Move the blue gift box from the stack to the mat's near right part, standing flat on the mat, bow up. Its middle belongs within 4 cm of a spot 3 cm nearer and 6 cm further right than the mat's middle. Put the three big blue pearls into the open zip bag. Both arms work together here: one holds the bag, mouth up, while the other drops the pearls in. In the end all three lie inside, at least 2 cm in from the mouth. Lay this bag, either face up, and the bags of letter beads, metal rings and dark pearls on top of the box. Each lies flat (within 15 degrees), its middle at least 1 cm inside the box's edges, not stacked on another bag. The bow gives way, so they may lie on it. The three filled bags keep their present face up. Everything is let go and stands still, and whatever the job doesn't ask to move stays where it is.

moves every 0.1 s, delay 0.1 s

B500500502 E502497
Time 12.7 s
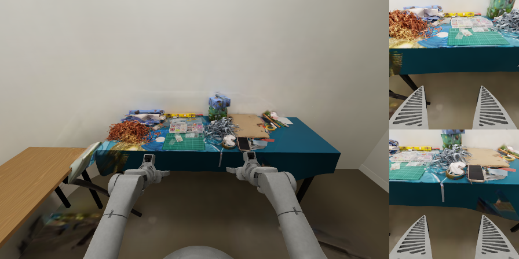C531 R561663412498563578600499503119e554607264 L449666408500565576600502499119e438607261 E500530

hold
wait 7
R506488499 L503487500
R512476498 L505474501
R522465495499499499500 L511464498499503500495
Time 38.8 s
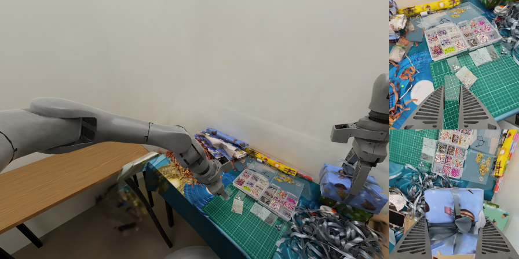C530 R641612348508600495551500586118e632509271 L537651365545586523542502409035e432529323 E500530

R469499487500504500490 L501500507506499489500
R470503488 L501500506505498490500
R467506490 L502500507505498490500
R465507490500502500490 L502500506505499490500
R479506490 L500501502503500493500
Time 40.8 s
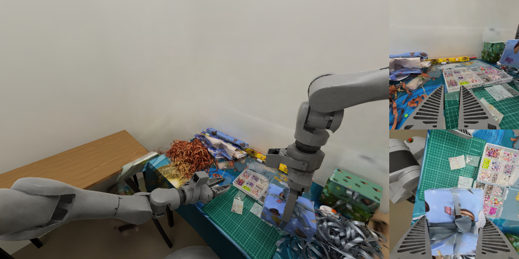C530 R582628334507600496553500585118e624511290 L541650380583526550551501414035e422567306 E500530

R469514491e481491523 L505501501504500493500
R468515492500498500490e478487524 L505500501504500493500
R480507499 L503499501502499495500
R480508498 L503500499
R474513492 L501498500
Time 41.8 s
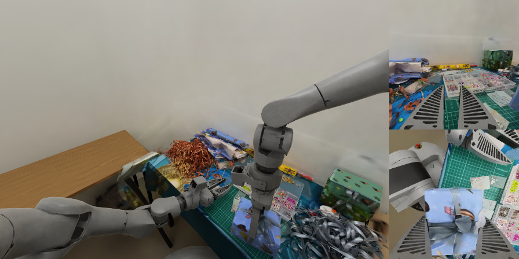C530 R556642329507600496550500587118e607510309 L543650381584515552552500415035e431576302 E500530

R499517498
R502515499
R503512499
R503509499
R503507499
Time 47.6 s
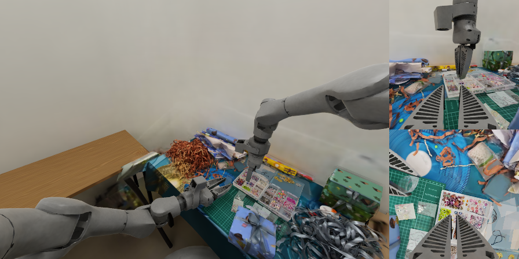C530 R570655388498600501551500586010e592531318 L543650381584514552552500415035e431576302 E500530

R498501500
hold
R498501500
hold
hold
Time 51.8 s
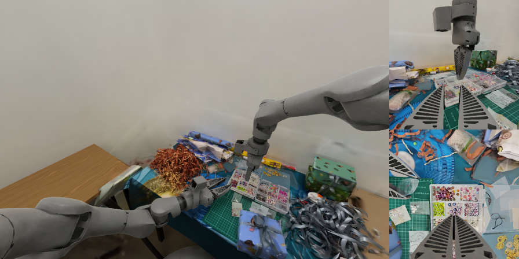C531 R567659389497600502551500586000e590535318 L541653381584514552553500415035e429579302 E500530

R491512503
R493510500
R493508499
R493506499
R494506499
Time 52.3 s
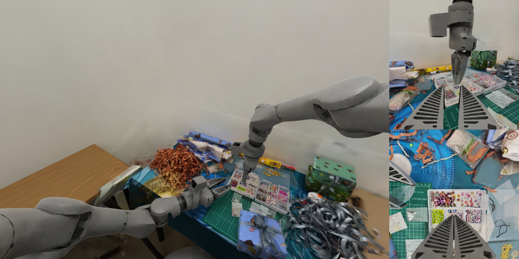C531 R564663390497600502552500586000e586539319 L541653381584514552553500415035e429579302 E500530

R496504500
R495503500
R493502500
R493503499
R495502499
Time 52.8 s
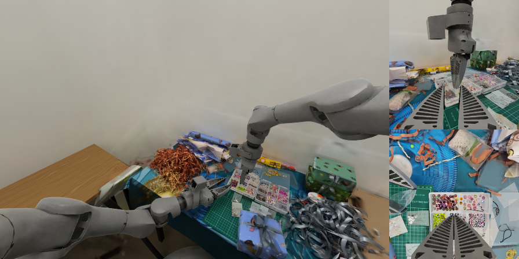C531 R561665390497600502551500586000e585540319 L541653381584514552553500415035e429579302 E500530

R498501499
hold
hold
hold
R499502499499501499500
R499504499
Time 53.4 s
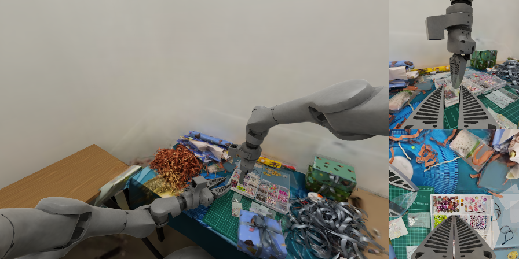C531 R561665390497600502552500586000e584541319 L541653381584514552553500415035e429579302 E500530

R499506498
R499506498499501500500
R499503499
R499502499
R502502497
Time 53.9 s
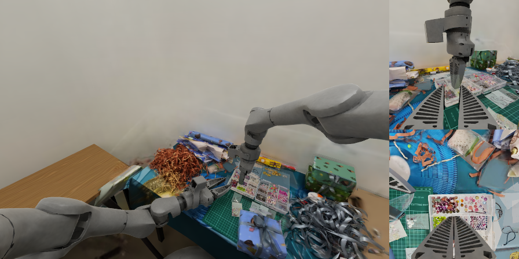C531 R561667390498600501553500585000e582543320 L541653381584514552553500415035e429579302 E500530

R505502495
R507501494
R509501493
R508496496
R506492499
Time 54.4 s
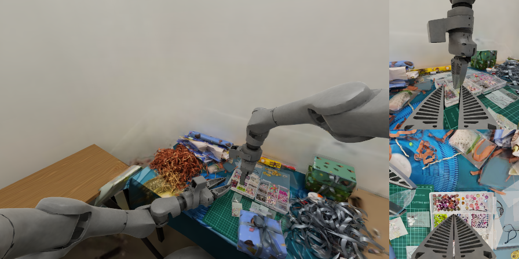C531 R562667389497600501553500585000e585541319 L541652381584514552553500415035e429579302 E500530

R506483501
R506476500
R509482498500500500514
R510491496500500500511
R510496496500500499508
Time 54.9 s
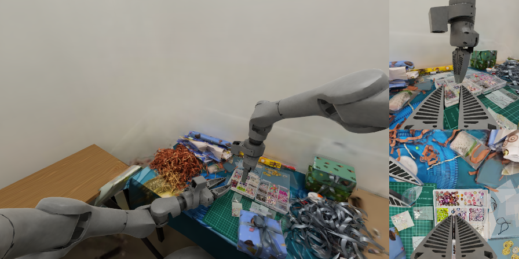C531 R563660388497600501552501585006e588536319 L541652381584514552553500415035e429579302 E500530

R508496497
R508497497
R509497497
R509497496
R508498497
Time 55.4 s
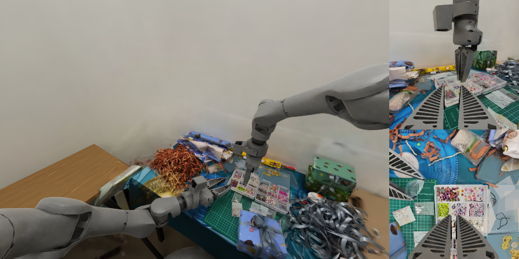C531 R565658386497600501552501585010e591534318 L541652381584514552553500415035e429579302 E500530

R506499498
R505499499
R504499500
R504499500
R504500499
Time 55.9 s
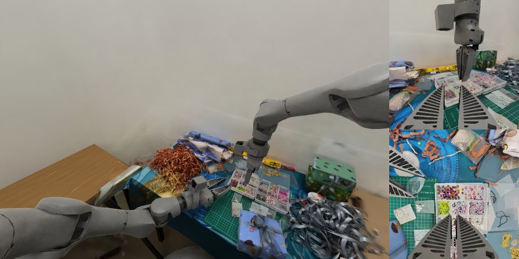C531 R566658385497600501552501585010e592533318 L541652381584514552553500415035e429579302 E500530

R503500500
R502500500
hold
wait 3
R497502506
R494505512
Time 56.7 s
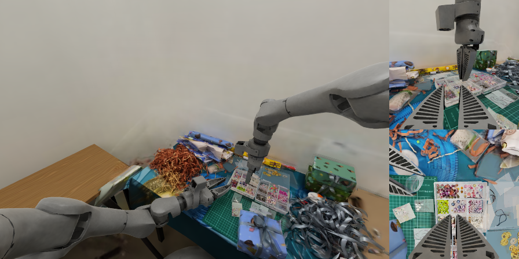C531 R567658386498600501553500585010e591533318 L541652381584514552553500415035e429579302 E500530

R491510513
R490511510
R491509506501499501500
R492508503
R493508503
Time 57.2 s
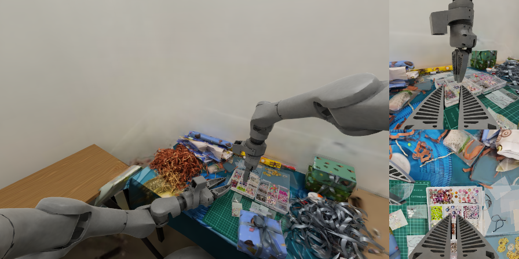C531 R566661390498600501553500585010e586538319 L541652381584514552553500415034e429579302 E500530

R494508502
R493507501
R492507501
R492506502
R492506502
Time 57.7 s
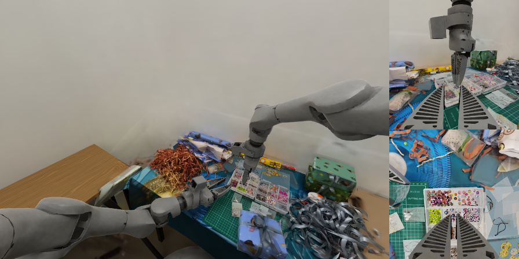C531 R565664391498600502554500584010e585541319 L541652381584514552553500415034e429579302 E500530

R493505501
R493503500
R494501501
R494501501
R494501501
R494501500
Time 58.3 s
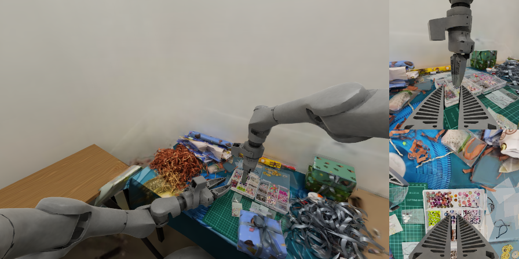C531 R564665392498600502553500585010e583542320 L541652381584514552553500415034e429579302 E500530

R497501500
R498501500
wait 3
R499502501
R498503501500499500500
R498505500
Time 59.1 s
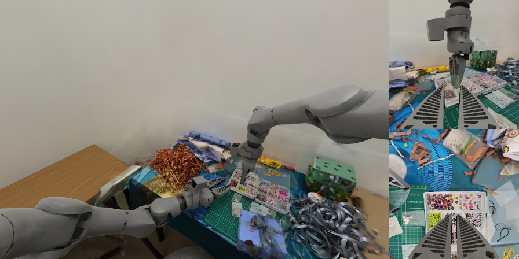C531 R563665392497600502553500585010e583543320 L541652381584514552553500415034e429579302 E500530

R499506499
R500506499
R500505499
R500506499
R500504500
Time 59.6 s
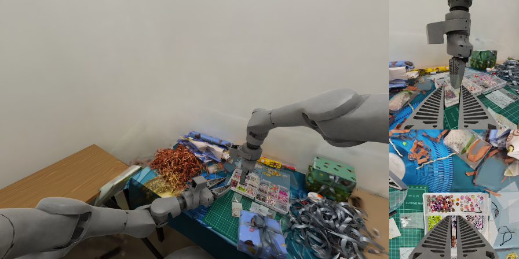C531 R563668392497600502552500585010e582545319 L541652381584514552553500415034e429579302 E500530

hold
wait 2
R499500500
R498500501
R497500501
R498501501
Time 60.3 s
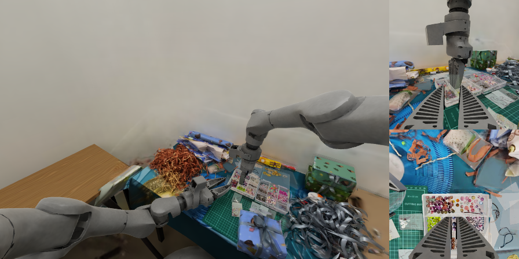C531 R562668392497600502552500585010e581546319 L541652381584514552553500415034e429579302 E500530

hold
hold
hold
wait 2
R499500500500499500496
hold
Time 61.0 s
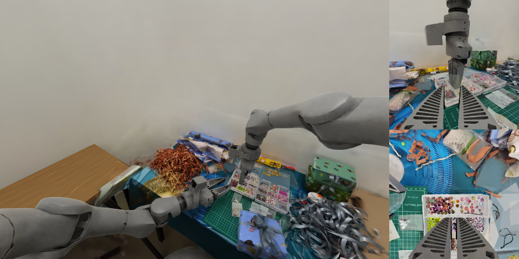C531 R562668392497600502552500585009e580546319 L541652381584514552553500415034e430579302 E500530

hold
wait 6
R500494500
R501488499
R501478499500502500500
R501471501500505500500
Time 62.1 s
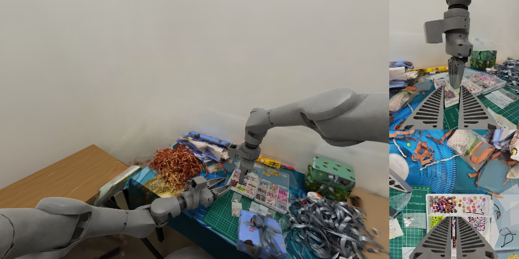C531 R561666391497600501551501586007e581543320 L541652381584514552553500415034e429579302 E500530

R497466499501510500500
R492464496502514500500
R491463492501516500500
R490463491501518500500
R489469490501518500500
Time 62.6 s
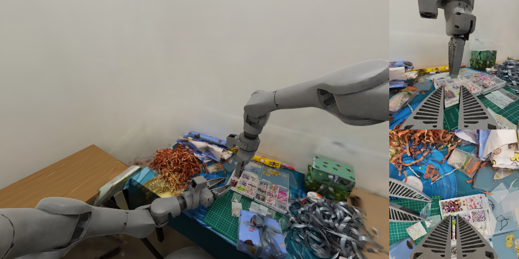C531 R554650389495600503567501574007e586533320 L541652381584514552553500415034e429579302 E500530

R489475488500517499500
R491487489500513499500
R494496491500508499500
R497501492499505499500
R498501493499504499500
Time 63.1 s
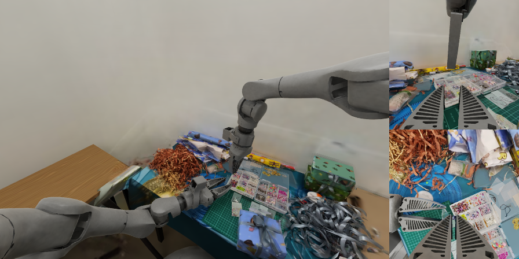C531 R546641385495600506582500558007e587530320 L541652381584514552553500415034e429579302 E500530

R498501495499504499500
R498501495499503500500e498491501
R498501496e499489501
R496497502
R496499500501501499500
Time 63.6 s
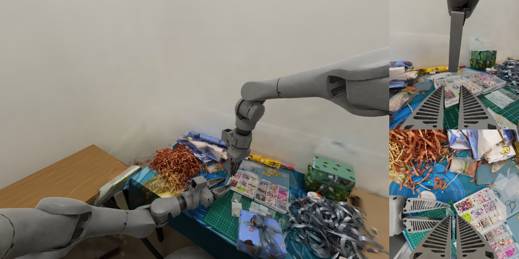C531 R543642382495600505584501554007e587528320 L541652381584514552553500415034e429579302 E500530

R500501498
R502501499
R503500500
R504500500
R504500500
R504500500
R504500501
R503500500
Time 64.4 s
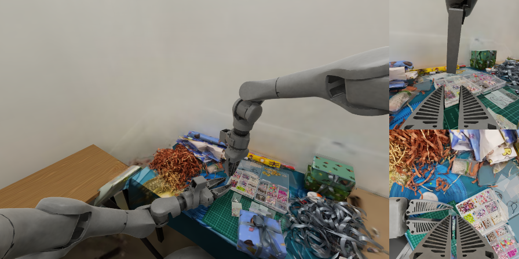C531 R542642382496600506585500553007e586528320 L541652381584514552553500415034e429579302 E500530

R503500500
hold
hold
R501500499499501500504
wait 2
R499501498
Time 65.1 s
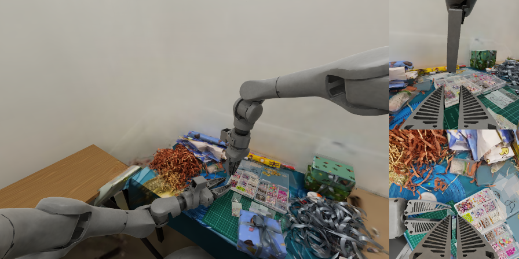C531 R543642382496600506585500552010e586528320 L541652381584514552553500415034e429579302 E500530

hold
hold
hold
hold
R510499504500499500500
R520498508500498499500
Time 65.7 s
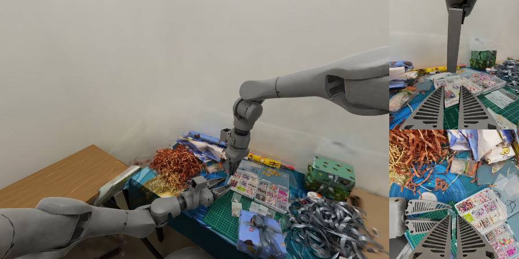C531 R543642382496600505585501553010e586528320 L541652381584514552553500415034e429579302 E500530

R532502509501498497500
R536506507501498497500
R527505505
R523510504501499499500
R525515503502498498500e511499496
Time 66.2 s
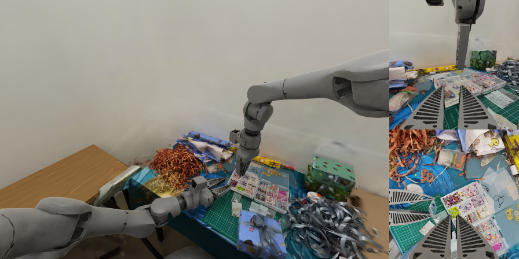C531 R557644384500600505583498556010e590528319 L541652381584514552553500415034e429579302 E500530

R524516500501498499500e510499496
R514512506501498500500
R509512509502498499500
R507513507
R505511505
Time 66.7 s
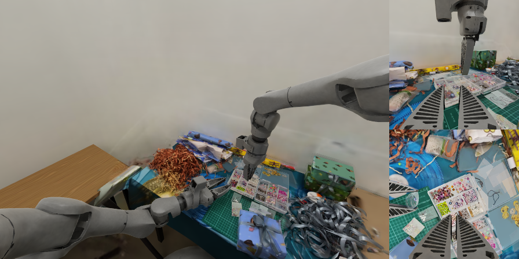C531 R566652384502600506581495558010e592530318 L541652381584514552553500415034e429579302 E500530

R504507505501499499500
R502506505
R500506506
R500506506
R500506505
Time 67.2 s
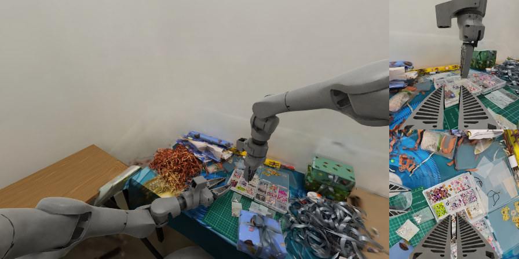C531 R567655385503600506581494558010e591532318 L541652381584514552553500415034e429579302 E500530

R501506505501498500500
R501505505
R500503505
R499502504
R500501503
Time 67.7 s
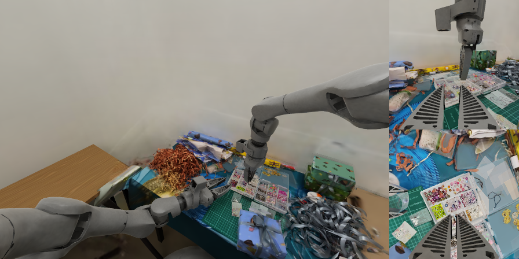C531 R567658386503600506580494560010e590534318 L541652381584514552553500415034e429579302 E500530

R500500503
R500500504
R500500504
R500500502
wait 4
R497502505
R493504510
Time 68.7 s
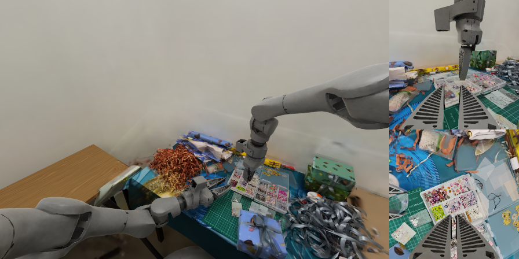C531 R567658387503600507580494560010e589534319 L541652381584514552553500415034e429579302 E500530

R490507510499500500500
R491509508
R494507503
R497507500
R499508499
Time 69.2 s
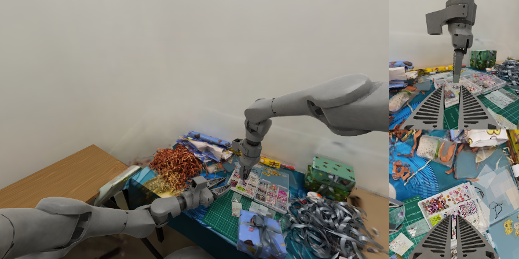C531 R564661392503600507580494560010e582539320 L541652381584514552553500415034e429579302 E500530

R499508499
R498507500
R499504500
R499504499
R499505499
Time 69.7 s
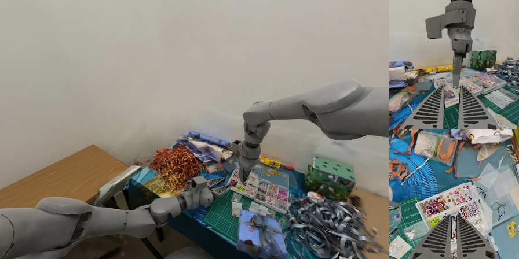C531 R564663392503600506580494560010e581541320 L541652381584514552553500415034e429579302 E500530

R499506499
R499504499
R499502499
hold
hold
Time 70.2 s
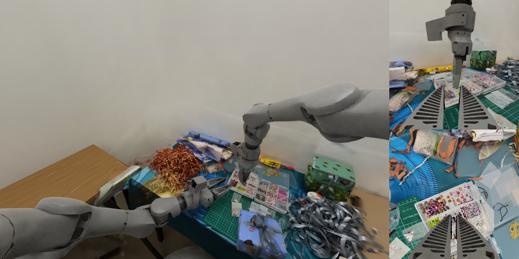C531 R564665392503600506580494560010e580543320 L541652381584514552553500415034e429579302 E500530

hold
R500502500499500501500
R500504500
R499505500
R499506500
R500505500
R500505499
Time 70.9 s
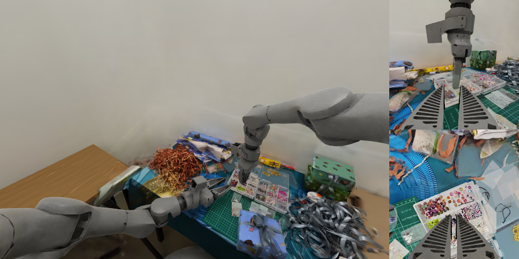C531 R564667392502600505580495560010e579545320 L541652381584514552553500415034e429579302 E500530

R499505499
R500504500
hold
hold
hold
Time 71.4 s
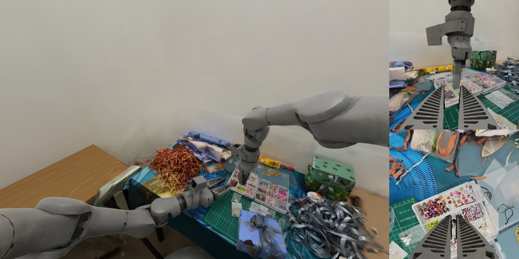C531 R564668392502600505580495560010e578546320 L541652381584514552553500415034e429579302 E500530

hold
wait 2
R500500500500499500490
R500500500500499500490
R499500500500500500494
R499500500500500500494
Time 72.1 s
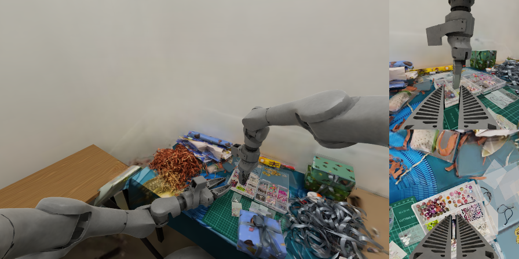C531 R564668392502600505580495560007e578546320 L541652381584514552553500415034e429579302 E500530

R499500499500500500494
hold
hold
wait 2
R499493499
R499486499
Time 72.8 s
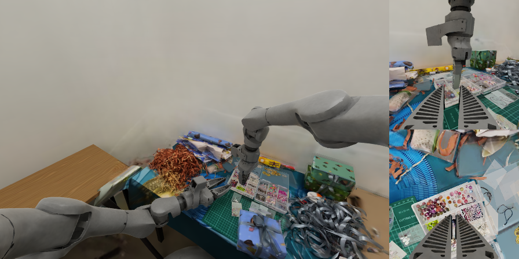C531 R564668392502600506579495561007e578545320 L541652381584514552553500415034e429579302 E500530

R498474499499501501494
R494467499
R483458496500503502494
R476453492501505503494
R474454489501505503494
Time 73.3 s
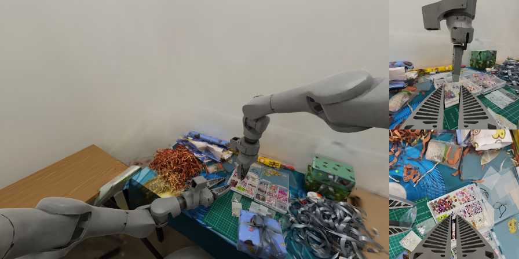C531 R558655389500600505581497559007e582536321 L541652381584514552553500415034e429579302 E500530

R473458488500504503494
R478474490500503502494
R485488494
R489495494500501501494
R489495495
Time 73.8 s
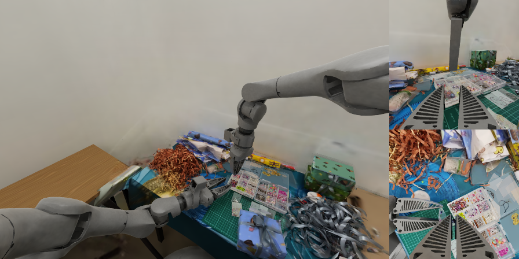C531 R548643385497600505584499554007e586527321 L541652381584514552553500415034e430579302 E500530

R491496497500501501494
R492496499
R492497500e497491501
R492497500e496490501
R491496501
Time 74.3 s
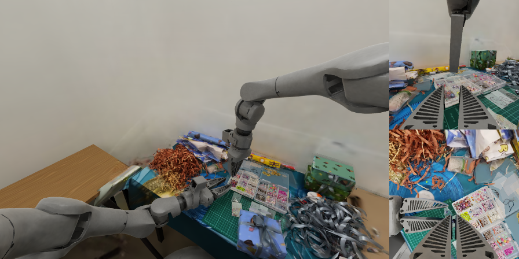C531 R545643383497600505585500553007e585526321 L541652381584514552553500415034e430579302 E500530

R492498499
R495500499
R497499499
R498499500
hold
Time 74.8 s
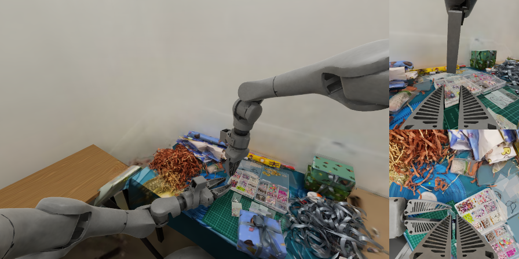C531 R543642382497600505585500553007e585525321 L541652381584514552553500415034e430579302 E500530

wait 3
R499499500500501501514
hold
hold
R500499500500500500493
R500500500500500500491
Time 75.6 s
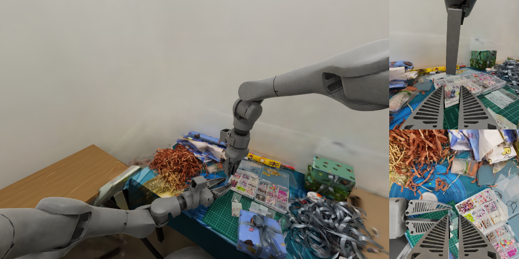C531 R542642382496600505585501553018e585525321 L541652381584514552553500415034e430579302 E500530

R500500500500500500495
hold
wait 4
R504499502500505501500
R509498504499509502500
R514498507500514502500
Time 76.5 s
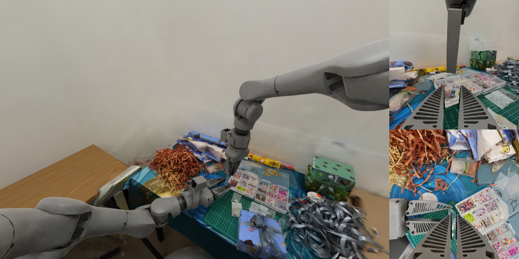C531 R543642383495600505587502549010e586525321 L541652381584514552553500415034e430579302 E500530

R517499506499516502500
R520501507499517502500
R520502506499519502500
R518508502499519502500
R517512499500519502500
